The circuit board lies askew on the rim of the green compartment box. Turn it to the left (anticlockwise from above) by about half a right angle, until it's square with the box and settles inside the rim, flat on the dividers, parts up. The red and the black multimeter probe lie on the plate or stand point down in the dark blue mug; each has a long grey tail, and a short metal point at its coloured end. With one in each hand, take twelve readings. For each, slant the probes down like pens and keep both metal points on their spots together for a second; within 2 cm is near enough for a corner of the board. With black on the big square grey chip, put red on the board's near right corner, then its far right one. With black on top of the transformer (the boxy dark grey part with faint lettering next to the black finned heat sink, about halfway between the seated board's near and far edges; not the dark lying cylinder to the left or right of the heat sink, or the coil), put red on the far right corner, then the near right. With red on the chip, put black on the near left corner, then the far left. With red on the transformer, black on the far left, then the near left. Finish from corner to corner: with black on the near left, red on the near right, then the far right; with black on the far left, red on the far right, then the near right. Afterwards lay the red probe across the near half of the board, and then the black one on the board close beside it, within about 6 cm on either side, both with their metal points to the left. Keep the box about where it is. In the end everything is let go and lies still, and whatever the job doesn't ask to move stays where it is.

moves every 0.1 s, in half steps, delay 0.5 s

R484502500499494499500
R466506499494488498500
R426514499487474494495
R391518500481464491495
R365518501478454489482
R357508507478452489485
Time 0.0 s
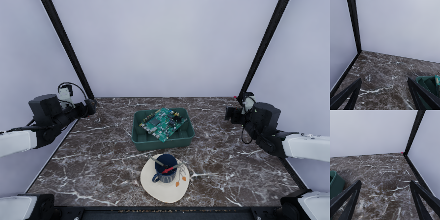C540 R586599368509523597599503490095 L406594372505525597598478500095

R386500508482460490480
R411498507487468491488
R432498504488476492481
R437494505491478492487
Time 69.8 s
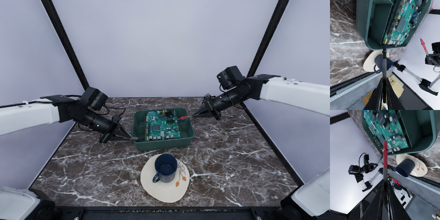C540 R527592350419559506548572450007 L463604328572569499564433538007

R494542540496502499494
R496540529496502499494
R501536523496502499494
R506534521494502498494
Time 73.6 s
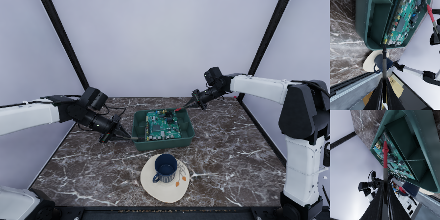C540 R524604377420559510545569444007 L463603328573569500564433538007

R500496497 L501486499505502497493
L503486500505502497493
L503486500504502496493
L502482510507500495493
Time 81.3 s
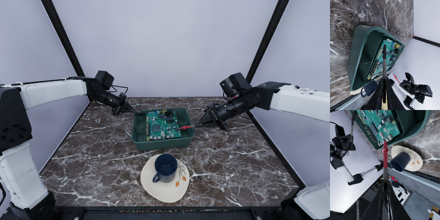C540 R529595336421561500552569449007 L462604370573567514555431547007

R509550490484500494494
R508544494486500495494
R505534497490500496494
R503528500491500498494
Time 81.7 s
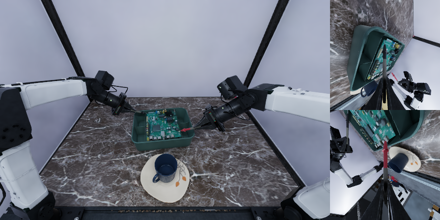C540 R529598336421562499553567448007 L462604370573567514555431547007

R501526501491500498494
R501524501491500498494
R501524501491500498494
R501524501491500498494
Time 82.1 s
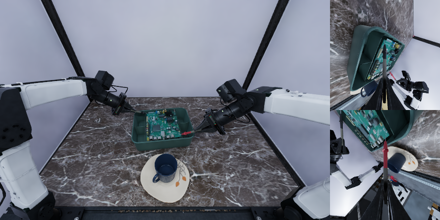C540 R530601334422563497554564446007 L462604370573567514555431547007

R501524501491500498494
R501524501491500498494
R501522501491500498494
R501522501493500499494
R501516501
R503510500
R501506499
R503506497
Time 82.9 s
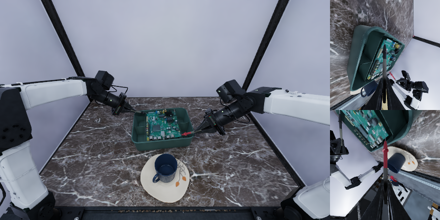C540 R530602334422563496554563445007 L462604370573567514555431547007

R503506497
R503506497
R501506499
R501506499
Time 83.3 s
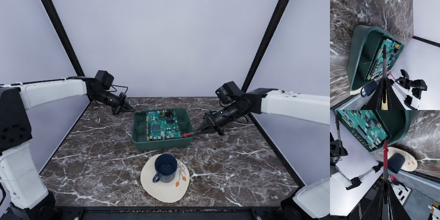C540 R530603335422562495554563444007 L462603370573567514555431546007

R501506499
R501504499
R501504499
R501504499
R501504499
R505482494504500501494 L498478496507500498493
R509458487512500505494 L497456492513500498493
R508460488512500505494 L497456492511500496493
R508460488512500505494 L499458492510502495493
R503462497512500505494 L504466496508502494493
R500468500512500505494 L507476495505504494493
R500468500512500505494 L505476497505504494493
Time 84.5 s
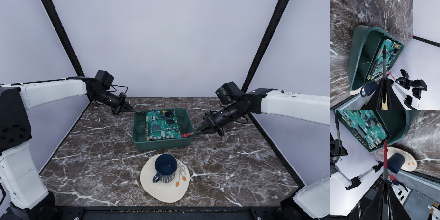C540 R530603335422562495554563444007 L461603370572568515555431546007

R499468501512500505494 L505476497507504493493
R495472503517492507494 L507476498507504493493
R491482508522486506494 L508478497507504493493
R478498518540470506494 L508482497505504494493
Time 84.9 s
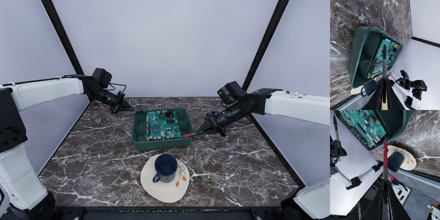C540 R531602333422563495554563444007 L461601369571568517556431545007

R469506526554456508494 L507490501502502494493
R457514537573438508494 L506496502
R447520544584428510494 L503500503
R447512544581430511494 L501504501
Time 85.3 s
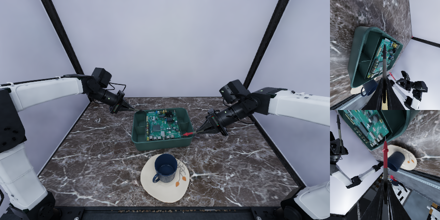C540 R531600333421562497554566448007 L461599369572568517555430545007

R449496540576438514494 L501504501
R455482533562450515494 L500506500
R461480527551460515494
R459486528549458514494
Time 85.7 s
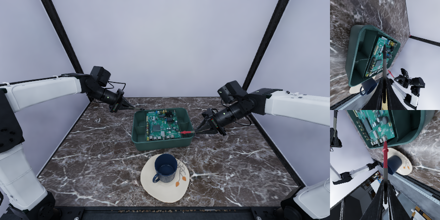C540 R529604335422563495562575477007 L461597369574565518554428543007

R456492528553454515494
R450496533562444515494
R445498535569436516494
R448494532563442516494
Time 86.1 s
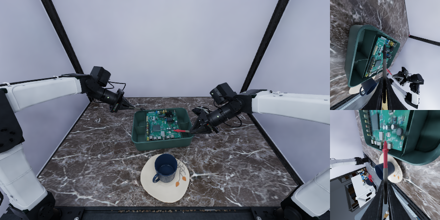C540 R526606338423563494562577510007 L461598369574565518554427543007

R455490524553452515494
R461490517543458514494
R460486518541462514494
R452492527553450515494
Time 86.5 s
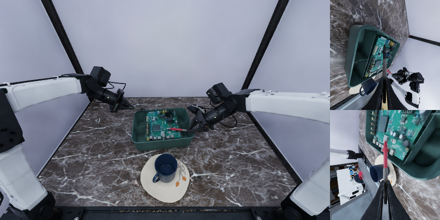C540 R523609342423564492555572542007 L461598369574565518554427543007

R447500530565440514494
R440506535579428516494
R440512535586420515494
R447520530574428512494
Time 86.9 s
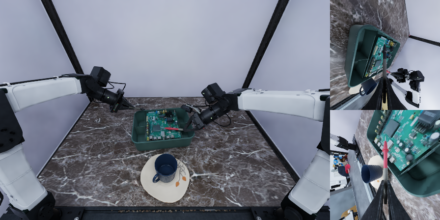C540 R520610344424564490544562565007 L461598369574565518554427543007

R453524526562438512494
R468532512537458506494
R476536503517472502494
R480530501506482502494
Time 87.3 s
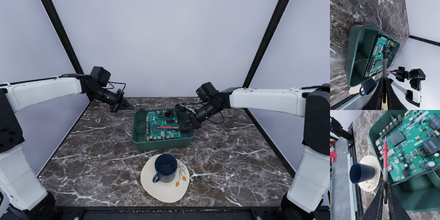C540 R515613348425565489521539589007 L461598369574565518554427543007

R480522501501488501494
R480516501500492503494
R482510503500494503494
R480504504499494504494
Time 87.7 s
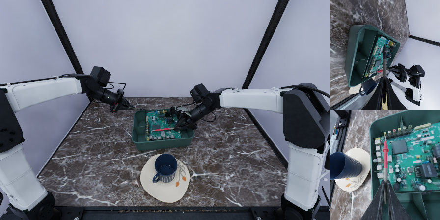C540 R511618351427567486499519598007 L461598369574565518554427543007

R480504504499494504494
R480502504499494504494
R482500503499494504494
R483498501499496504494
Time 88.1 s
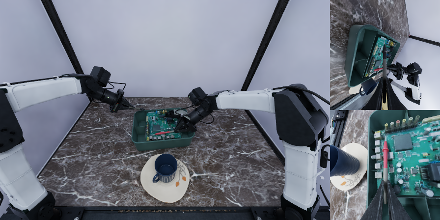C540 R511622351428568484496519598007 L461598369574565518554427543007

R484500500
R488498495
R490498496
R494498498
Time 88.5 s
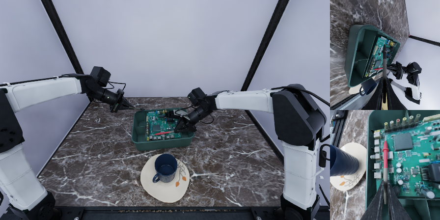C540 R511622351428568484496519598007 L461598369574565518554427543007

hold
hold
hold
R499498501501500501515 L503500500
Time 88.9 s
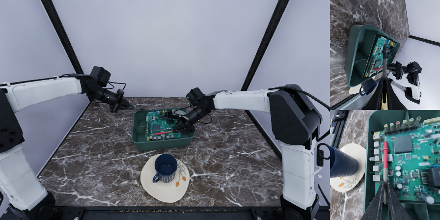C540 R509622351428567483494519598007 L461598369574565518554427543007

R500498503501500501515 L507498498
R500498503501500501513 L518496497503496500493
L527492494504494498493
R500484503504500501500 L543486490507492498493
R500470503507500504500 L552470490510490495493
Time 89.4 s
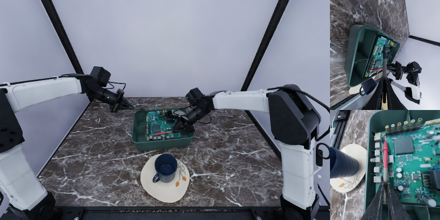C540 R509622351428567482494519598008 L461598369574565518554427543007

R502444504507506507500 L558454492515486495493
R503418505510510509500 L558444495518484492493
R506408508501524508500 L555444498519482490493
R506406511491538508500 L552448501518482492493
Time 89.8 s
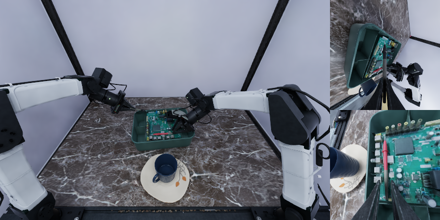C540 R509622351427566482493519598021 L464601367573567517554429546007

R509430511482540505500 L541454505515484492493
R512462508479538500500 L533456505515486492493
R516486506471540496500 L524458506515488492493
R517492507466544494500 L520460504514490493493
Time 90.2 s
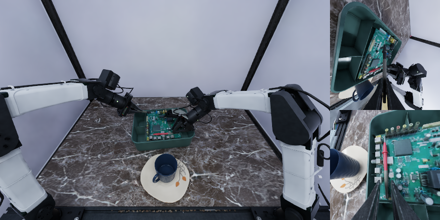C540 R509619351426565484495519598021 L472600365572566521552429547007

R521480513458556493500 L521456503514490493493
R522468520454568494500 L523456501515492492493
R524466518460564494500 L533454499515490492493
R522472517466558494500 L541454496516488490493
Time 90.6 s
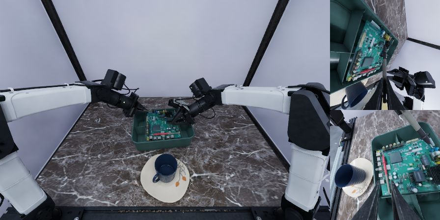C540 R508609353421561491510528596021 L479598363571565527549427548007

R521480516474548493505 L548454494518486492493
R519486514477542493505 L551454494519486490493
R522482517470552492505 L541454499516486490493
R525474520461562492500 L533454505516486490493
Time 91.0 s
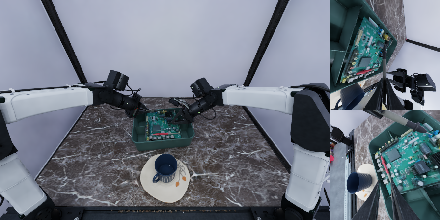C540 R509607354421561496532547582021 L482598363570564530547426548007

R527466521458568493500 L525458508514486491493
R527460521458568493500 L520460507514488491493
R522460520467558495500 L522462506514490491493
R519460517476548494500 L523466504514492491493
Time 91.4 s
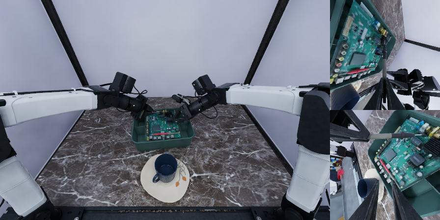C540 R510605356422563501548558566026 L490598360570563534545424547007

R519460514477546496500 L534468501514490491493
R521460516476548494500 L544472499514488491493
R522452520463564494500 L555474495514486491493
R527448524448580492500 L561480498514484491493
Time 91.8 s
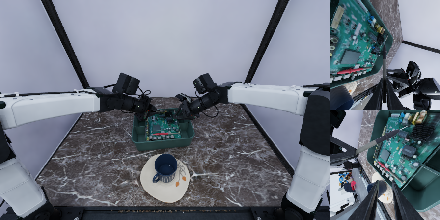C540 R512604359425566508564568536026 L493596360569561539542423548007

R530452524441586491500 L561486500514482491493
R534466522438588488500 L560484505514480491493
R532498515445574486500 L553474509515480489493
R532520509452560485500 L550466512516480488493
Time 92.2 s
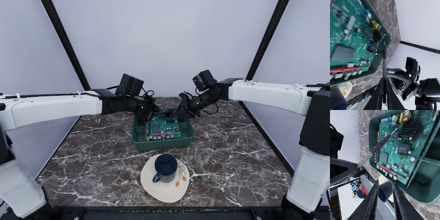C540 R512601360428568511569571513026 L498595357569559543539421546007

R527528503468540485500 L541456517516484488493
R524520503481526486500 L531452519515486486493
R520512504491518489500 L521452521513490488493
R516508506498512490500 L515456519512492489493
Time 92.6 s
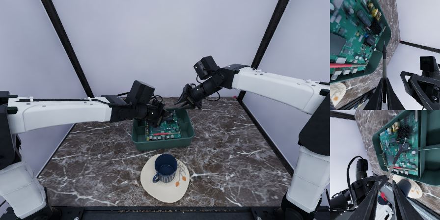C540 R513590364431570519566572476026 L506599354567559546538420547007

R515510508501510490500 L515458516512494489493
R515510508501508490500 L516458515511496491493
R513508506502506491500 L516460512509496490493
R509506505501504493500 L516460512509496490493
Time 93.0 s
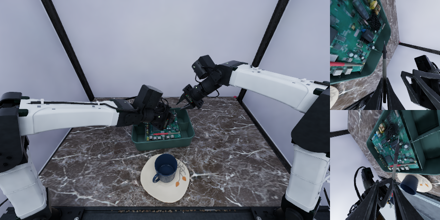C540 R515592364436575517562563453026 L510599354564557551535419547007

R504502504 L513466509508498491493
L509476508507498493493
L503488505
hold
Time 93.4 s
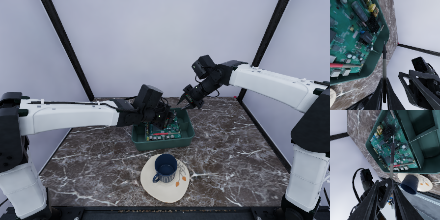C540 R516593364439577519562561451026 L510598354564556553534418547007

hold
L500504497
L499504499
L499504499
